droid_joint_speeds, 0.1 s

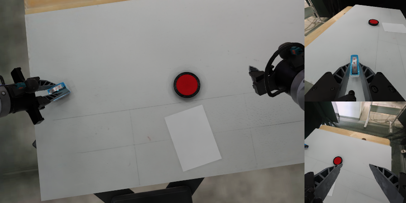R joints -68 -3 23 -117 81 14 -18, 357 -291 235, 57 17 -81, 29 -96 0, 69. L joints 65 -62 -53 -34 -2 -19 -54, 405 191 46, 22 -67 -71, -95 -32 1, 20. Camera 139 -14 1141, 18 -3 -98, -15 -99 0

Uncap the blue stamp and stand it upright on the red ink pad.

[-0.22, -0.54, -0.23, 0.27, -0.85, -0.77, 0.13, 0.13, 0.35, 0.22, -0.23, -1.12, -0.43, 1.21, -0.15, 1.00]
